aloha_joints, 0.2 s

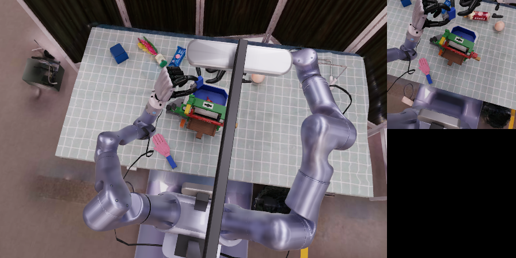R joints 98 -59 -6 -50 -139 58 148, 419 39 401, -75 64 -19, 67 73 -15, 28, tips -28 94 111, -47 117 137, -41 79 80, -55 82 68, -71 77 58. L joints -47 -111 -29 -41 -71 -108 -210, 398 60 400, 5 -100 6, 15 7 99, 34, tips 10 99 124, 30 123 149, 33 77 94, 46 80 80, 63 78 73. Camera 20 15 1177, 28 4 -96, 14 -99 0
[-0.823, -1.934, -0.509, -0.721, -1.239, -1.888, -3.665, 0.33, 0.010, 0.099, 0.124, 0.030, 0.123, 0.149, 0.033, 0.077, 0.094, 0.046, 0.080, 0.080, 0.063, 0.078, 0.073, 1.709, -1.023, -0.113, -0.876, -2.433, 1.014, 2.577, 0.28, -0.028, 0.094, 0.111, -0.047, 0.117, 0.137, -0.041, 0.079, 0.080, -0.055, 0.082, 0.068, -0.071, 0.077, 0.058]

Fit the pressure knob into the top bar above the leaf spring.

[-0.823, -1.934, -0.509, -0.721, -1.239, -1.888, -3.665, 0.14, 0.011, 0.098, 0.125, 0.030, 0.123, 0.149, 0.033, 0.077, 0.094, 0.046, 0.080, 0.080, 0.063, 0.078, 0.073, 1.722, -1.002, -0.106, -0.941, -2.424, 0.972, 2.557, 0.34, -0.028, 0.094, 0.111, -0.047, 0.117, 0.136, -0.041, 0.079, 0.080, -0.055, 0.082, 0.068, -0.071, 0.077, 0.058]
